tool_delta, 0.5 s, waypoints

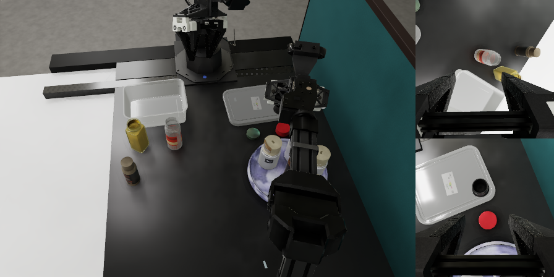R 228 657 617, 13 77 62, 98 0 -21, 58. L -17 544 657, -1 85 -52, -65 -40 -65, 58. Camera 815, 0 81 59, 100 0 0

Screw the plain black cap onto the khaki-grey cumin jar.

R499490557501496498501 L514497492490510456501
